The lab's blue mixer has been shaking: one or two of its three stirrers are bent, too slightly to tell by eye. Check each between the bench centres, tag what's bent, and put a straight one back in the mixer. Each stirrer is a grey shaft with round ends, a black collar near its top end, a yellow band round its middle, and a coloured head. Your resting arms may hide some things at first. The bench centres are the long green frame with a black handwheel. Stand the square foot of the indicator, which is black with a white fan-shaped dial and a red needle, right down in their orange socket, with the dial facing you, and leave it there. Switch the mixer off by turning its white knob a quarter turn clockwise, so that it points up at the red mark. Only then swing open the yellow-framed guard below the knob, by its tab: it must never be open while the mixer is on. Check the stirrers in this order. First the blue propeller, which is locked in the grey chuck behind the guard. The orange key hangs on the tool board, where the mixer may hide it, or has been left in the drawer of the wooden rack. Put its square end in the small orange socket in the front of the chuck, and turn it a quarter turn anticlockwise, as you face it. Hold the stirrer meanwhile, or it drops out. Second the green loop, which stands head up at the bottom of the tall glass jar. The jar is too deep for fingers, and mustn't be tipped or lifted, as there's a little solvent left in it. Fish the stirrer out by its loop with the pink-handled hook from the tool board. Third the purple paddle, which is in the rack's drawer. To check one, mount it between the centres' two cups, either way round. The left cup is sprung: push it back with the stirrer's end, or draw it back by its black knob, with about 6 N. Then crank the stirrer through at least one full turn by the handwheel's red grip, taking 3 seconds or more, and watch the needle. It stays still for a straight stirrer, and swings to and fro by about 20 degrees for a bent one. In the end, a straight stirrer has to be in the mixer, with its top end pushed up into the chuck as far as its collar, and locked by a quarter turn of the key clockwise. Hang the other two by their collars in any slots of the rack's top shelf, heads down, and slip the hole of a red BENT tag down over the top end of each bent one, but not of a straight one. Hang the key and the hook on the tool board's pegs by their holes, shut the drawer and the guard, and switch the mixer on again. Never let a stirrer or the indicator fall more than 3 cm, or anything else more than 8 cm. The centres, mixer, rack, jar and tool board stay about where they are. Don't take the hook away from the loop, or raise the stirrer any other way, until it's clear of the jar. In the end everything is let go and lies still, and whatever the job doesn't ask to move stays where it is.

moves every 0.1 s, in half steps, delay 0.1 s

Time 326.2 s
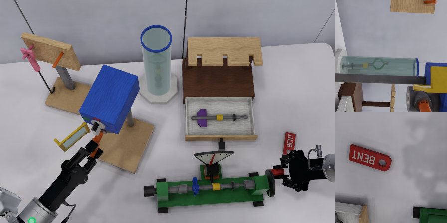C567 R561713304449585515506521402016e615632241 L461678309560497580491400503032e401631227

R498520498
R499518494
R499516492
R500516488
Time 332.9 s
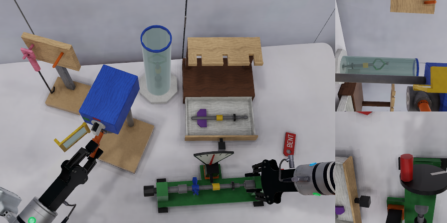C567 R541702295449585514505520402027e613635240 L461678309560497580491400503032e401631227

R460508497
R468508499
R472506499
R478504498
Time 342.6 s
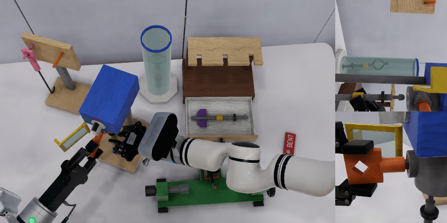C567 R465704323419550532537501593016e571631278 L461678309560497580491400503032e401631227

R502492498501500506490
R502492500
R502488502
R502488500
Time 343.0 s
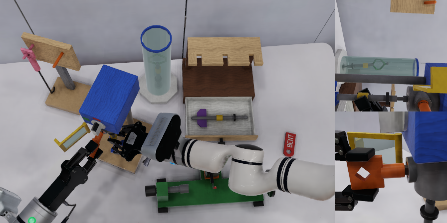C567 R464702323418547532537502593016e572633277 L461678309560497580491400503032e401631227

R502484502
R500484500
R500486500
R500486500
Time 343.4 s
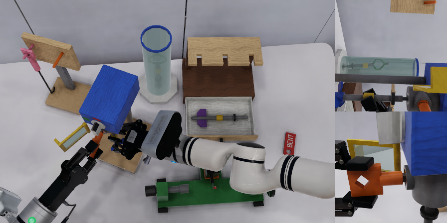C567 R465700323418547533538502593016e574632277 L461678309560497580491400503032e401631227

R498484500
R498484500
R500484500
R500484500
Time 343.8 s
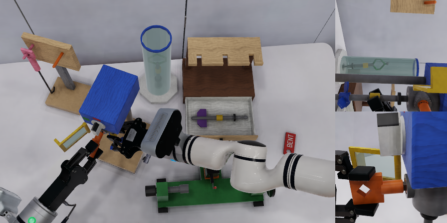C567 R465697323418547533538502593016e575631278 L461678309560497580491400503032e401631227

R498482500
R500500500500500500490
R500500500
hold
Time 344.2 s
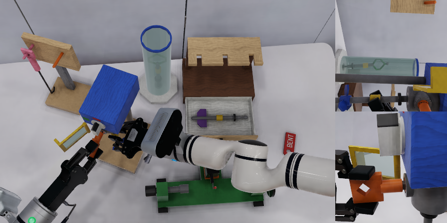C567 R466697323419548533538501593016e576630278 L461678309560497580491400503032e401631227

hold
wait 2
R498498502502500502490
R496496501503500507490
R496494501505500509490
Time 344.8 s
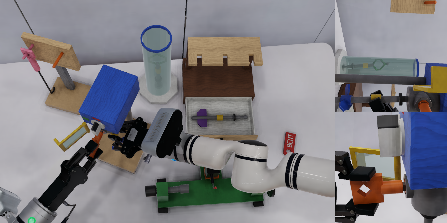C567 R465697323418547533538501593016e576631277 L461678309560497580491400503032e401631227

R498492502503500507490
R500492502
R500492502
R500492502
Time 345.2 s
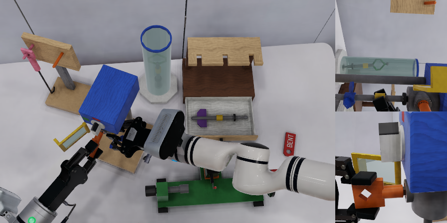C567 R465695323416543534538501593016e576633276 L461678309560497580491400503032e401631227

R500492500
R500494500
R500496502
R500496502
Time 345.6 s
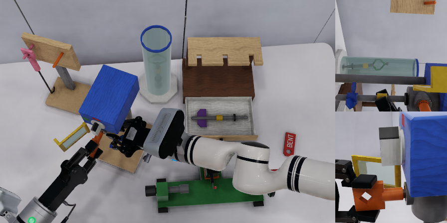C567 R465694323417544534538501593016e577632276 L461678309560497580491400503032e401631227

R500496502
R500496502
R500496502
R500500500
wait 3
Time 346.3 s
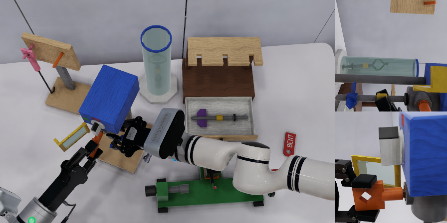C567 R465694323416543534538501593016e577632276 L460678309560497580491400503032e400631227

hold
L500502500506502515490
L500502500511506530490
L500502500513506534490
L502502500512506536490
L502502500512506536490
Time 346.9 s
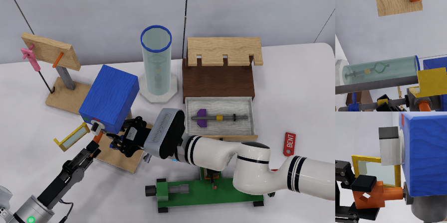C567 R465694323416543534538501593016e577632276 L460679310562503579511401495032e398627227

L502504498512508536490
L502504498510508536490
L502504498510508536490
L505504497510506538490
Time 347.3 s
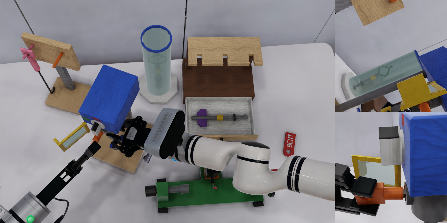C567 R465694323416543534538501593016e577632276 L460679310563512577536408485032e394621227

L505504497510506538490
L505506497508506536490
L505506495508506536490
L503506494508506536490
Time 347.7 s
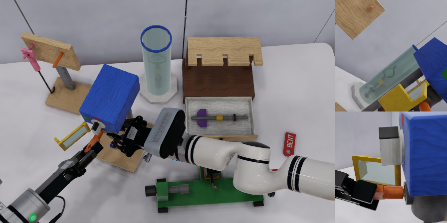C567 R465694324416543534538501592016e577632276 L460679310560523577559423476032e391615225

L503506494508506536490
L503506494506504535490
L503506494506504535490
L503506494506504535490
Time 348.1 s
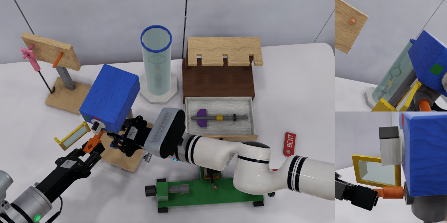C567 R465694324416543534538501592016e577632276 L460679310555532577577445469032e390614220

L503506492506502535490
L503508492505500533490
L504508490503500529490
R497498495 L506508487502496525490e618624396
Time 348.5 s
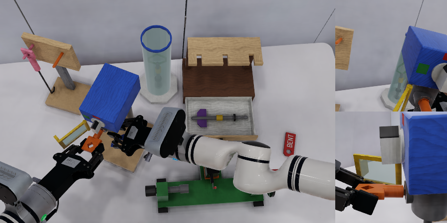C567 R465694324417543534538501592016e577632276 L459680311546542578588472463032e396623205

L506508491509498534490
L505506497510502538490
L502506498508500538490
L502504498508500540490
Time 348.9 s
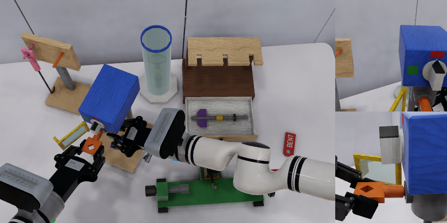C567 R465694324416543534538501593016e577632276 L459680310535547581593496463032e414640192

L502504498508500540490
R500500500 L502502498505500521490
R500504502 L502500500501500506490
R500506502
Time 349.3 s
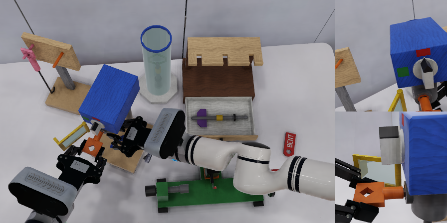C567 R465694323416543534538501593016e577632276 L458680310525549583592515464032e424646190

R500508500
R500508500
R502508500
R502506500
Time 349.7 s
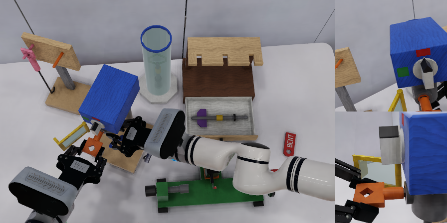C567 R465694323416542534538501593016e576633276 L458680310524550583592515464032e425646190

R502506500
R502508500
R502508500
R502506500
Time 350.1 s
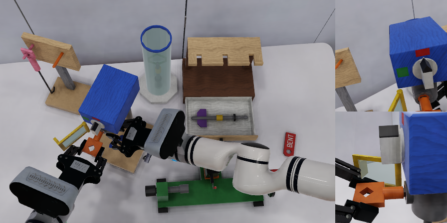C567 R465695324416542534538501593016e576633276 L458680310524550583592516464032e425646190

R502504500
R502506500
R502504500
R502504500 L502500498499500496490
R502504500 L502500498499500494490
R502504500 L502502500496500489490
R502504500 L502502500490498484490
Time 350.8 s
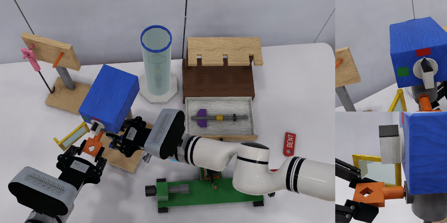C567 R464695324416542534538501593016e576633276 L458681310525550583592514464032e424646190

R502504500 L500502500492500489490
R502504500 L500502500495500493490
R502504500 L498502498
R502504500 L497500495
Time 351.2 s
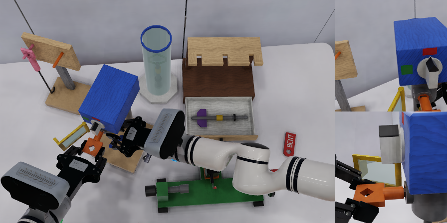C567 R464695324416542534538501593016e576633276 L459681310529552581593505464032e420645192

R502504500 L495500491
R502504500 L494502487
R502504500 L494502489
R502504500 L494500487
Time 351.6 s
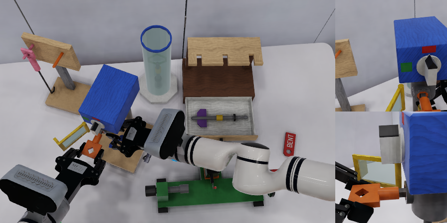C567 R464695324416542534538501593016e576633276 L458681309529552581593505464032e420644191

R502504500 L492500485
R502504500 L494502489
R502504500 L494502489
R502504500 L492502487
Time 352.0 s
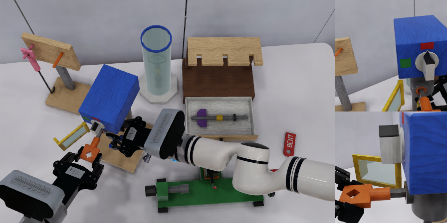C567 R464695324416542534538501593016e576633276 L457681306529552581593505463032e419642189

R502504500 L491500490
R502504500 L492492499
R502504500 L494492499
R502504500 L496492499
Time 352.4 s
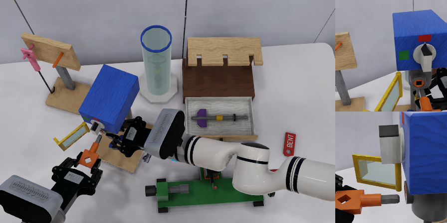C567 R464695324416542534538501593016e576633276 L457682304529553580593504463032e419641187

R502504500 L496492501
R502504500 L495492503
R502504500 L495492503
R502504500 L495492503
R502504500 L495492505
